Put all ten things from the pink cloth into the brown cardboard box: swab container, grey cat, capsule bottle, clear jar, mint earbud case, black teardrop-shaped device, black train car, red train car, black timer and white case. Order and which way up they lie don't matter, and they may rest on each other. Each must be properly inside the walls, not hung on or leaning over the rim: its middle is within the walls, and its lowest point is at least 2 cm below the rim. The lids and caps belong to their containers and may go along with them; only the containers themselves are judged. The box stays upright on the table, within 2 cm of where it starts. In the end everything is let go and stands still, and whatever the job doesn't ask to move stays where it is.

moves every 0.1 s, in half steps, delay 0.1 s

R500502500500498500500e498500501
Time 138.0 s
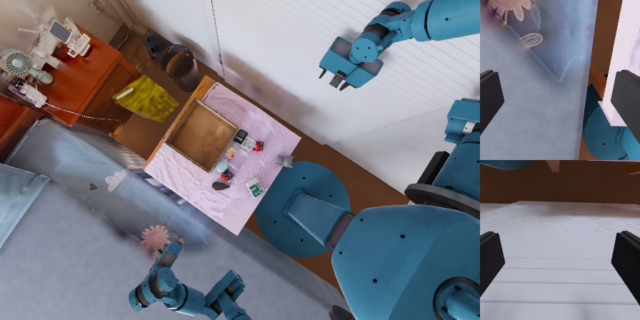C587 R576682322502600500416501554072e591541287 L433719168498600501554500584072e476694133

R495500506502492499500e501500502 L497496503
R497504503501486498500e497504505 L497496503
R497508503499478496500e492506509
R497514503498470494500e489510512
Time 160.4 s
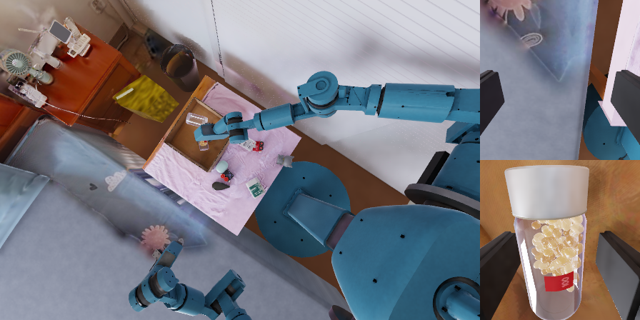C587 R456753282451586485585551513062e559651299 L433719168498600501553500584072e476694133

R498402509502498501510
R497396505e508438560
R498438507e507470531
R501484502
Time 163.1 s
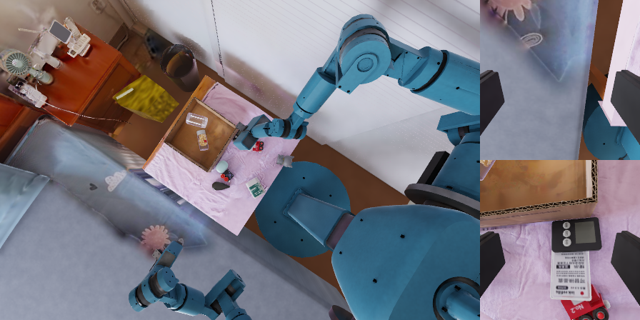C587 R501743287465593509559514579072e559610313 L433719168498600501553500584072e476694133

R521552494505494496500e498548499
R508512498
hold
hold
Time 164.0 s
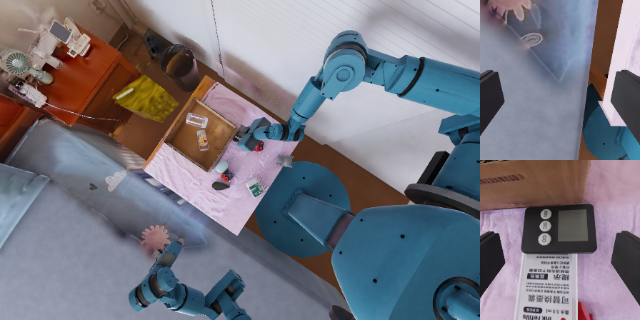C587 R501752288466593511558512580072e559623314 L433719168498600501553500584072e476694133

R489522503e512544519
R490524501
R492524502
R494524502
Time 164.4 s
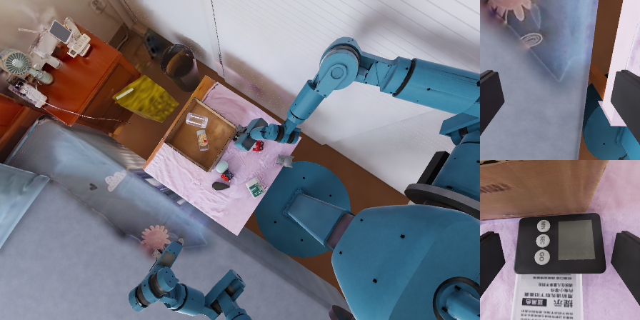C587 R499757289466593511559512580072e560630316 L433719168498600501553500584072e476694133

R494522502e509534508
R494520502e512536511
R498512501498502501481
R500504500498500501481
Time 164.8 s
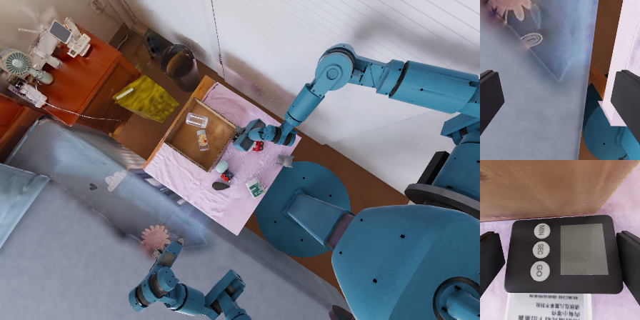C587 R498761289466593511559512580066e561635316 L433719168498600501553500584072e476694133

R501500502500500500488
R501500502500500500488
R500500500500500500488
R510474497
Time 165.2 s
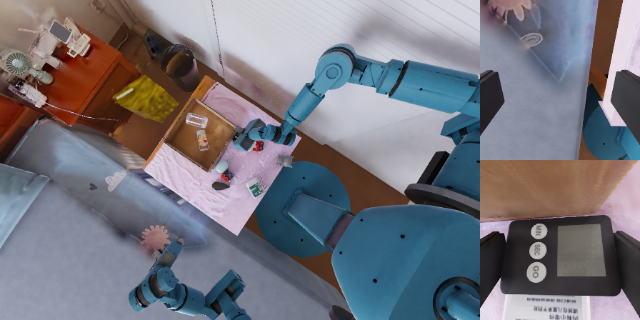C587 R498761289466593511559512580065e561633317 L433719169498600501553500584072e476694133

R519448492
R517426495
R514414498
R487424506501500498490
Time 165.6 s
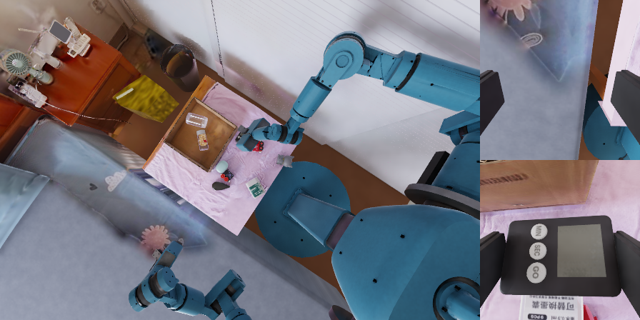C587 R502747287466594510559512580065e561624319 L433719169498600501553500584072e476694133

R464434511503500495490e498458492
R472462504e499486498
R492490500
hold
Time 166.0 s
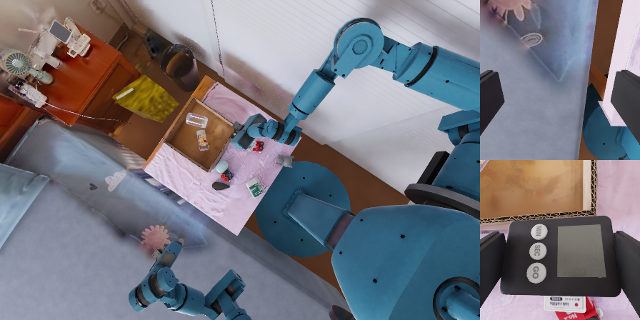C587 R497738288468594511559510580065e561617319 L433719169498600501553500584072e476694133

hold
R491500498e499506496
R466498491501498504490e495518491
R438494481503494510490e491532484
R416490477503494511490e489546476
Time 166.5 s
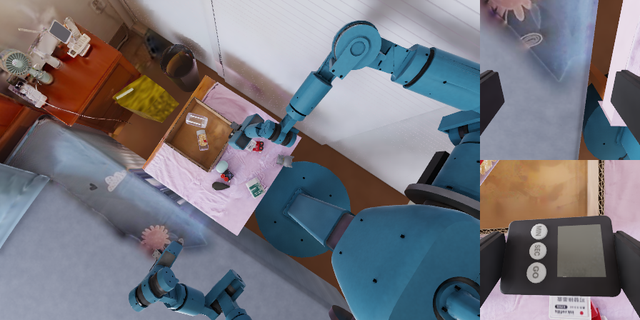C587 R492737288466593512558511581065e561620317 L433719169498600501553500584072e476694133

R406492480503496510490e489556470
R405494489502498508490e489564462
R418504499503500503490e489568457
R436516511504504499490e492570452
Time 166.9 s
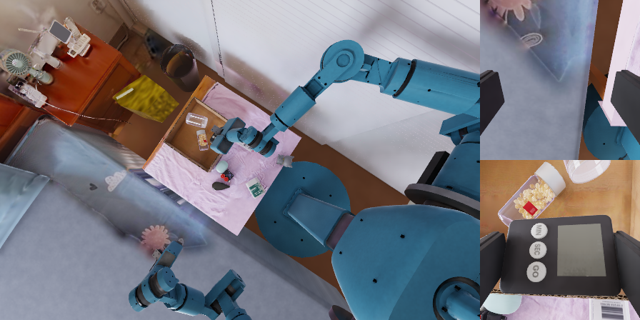C587 R469736286459590514554511583065e558633309 L433719169498600501553500584072e476694133

R463532522503506495490e496568453
R487546525501506489490e498562452
R511558530500508485490e500558452
R528562525499508482490e504550457
